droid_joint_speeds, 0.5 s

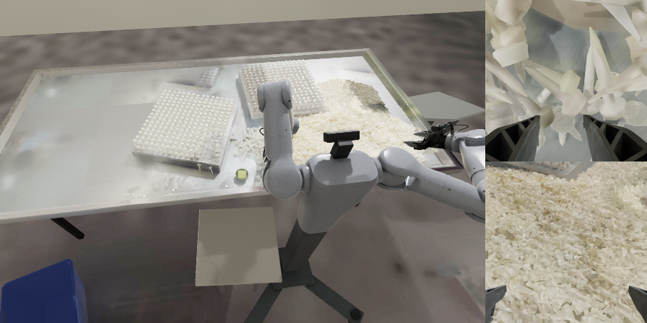R joints -5 40 -3 -98 60 10 62, 255 -508 202, 71 38 -59, 48 -88 1, 82. L joints 144 91 -110 -104 -89 39 -25, 353 167 26, -1 34 -94, -100 -3 0, 29. Camera -447 395 1103, 59 -9 -80, -13 -99 1

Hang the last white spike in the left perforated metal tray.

[0.00, 0.00, 0.00, 0.00, 0.00, 0.00, 0.00, 0.01, 0.05, 0.00, 0.01, 0.01, -0.01, 0.00, 0.04, 0.64]
